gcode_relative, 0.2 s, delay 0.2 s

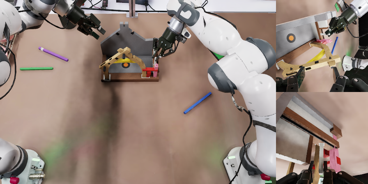R 527 -117 140, -49 51 -71, -70 -71 -3, 21. L 543 160 306, -27 -73 -62, -22 -58 78, 59. Camera -188 0 1147, 45 -2 -89, -1 -100 1

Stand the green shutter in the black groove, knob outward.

T1 G91 G1 X8.5 Y-8.8 Z12.0 A0.0 B0.0 C0.0 S20.2
T2 G91 G1 X0.0 Y0.0 Z0.0 A0.0 B0.0 C0.0 S59.7
